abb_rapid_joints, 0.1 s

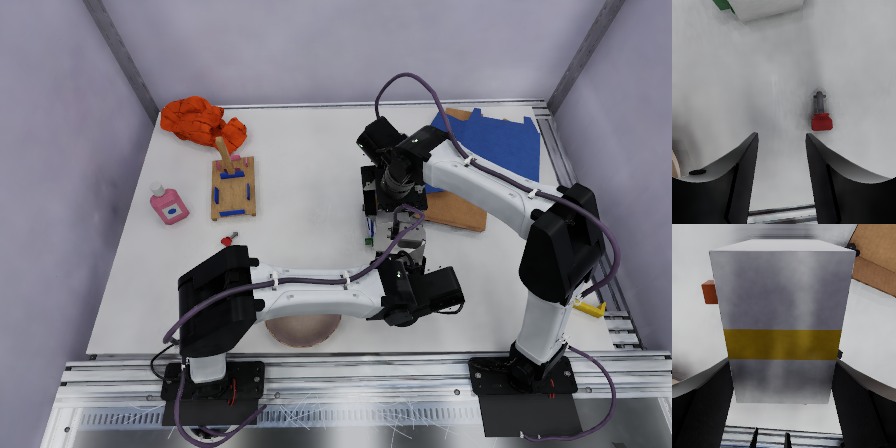R joints 40 108 94 -60 12 33, 314 -62 124, 34 3 -94, 9 -100 0, 70. L joints -78 106 77 -44 -40 -64, 162 -60 91, 67 -10 -73, -14 -99 1, 39. Camera -137 47 855, 50 1 -86, -1 -100 -2
T_ROB_R: MoveAbsJ [39.5,108.3,94.0,-60.1,11.6,33.0], vmax, fine, tool0;
T_ROB_R: g_MoveTo 69.9;
T_ROB_L: MoveAbsJ [-78.3,106.0,77.3,-43.6,-39.8,-63.6], vmax, fine, tool0;
T_ROB_L: g_MoveTo 38.7;

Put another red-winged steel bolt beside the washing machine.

T_ROB_R: MoveAbsJ [39.6,108.9,94.3,-60.0,11.7,33.1], vmax, fine, tool0;
T_ROB_R: g_MoveTo 28.1;
T_ROB_L: MoveAbsJ [-73.2,95.2,65.6,-36.9,-35.7,-51.5], vmax, fine, tool0;
T_ROB_L: g_MoveTo 40.1;
